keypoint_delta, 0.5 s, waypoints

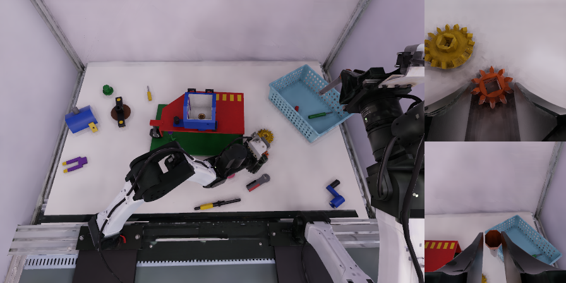R 293 365 351, -2 -8 100, 100 0 2, 20. L 193 819 376, 82 26 50, 52 1 -85, 47. Camera 837, 1 88 47, 100 -1 0

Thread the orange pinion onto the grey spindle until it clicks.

R465510517469541489428541497 L484451476488491517539495440
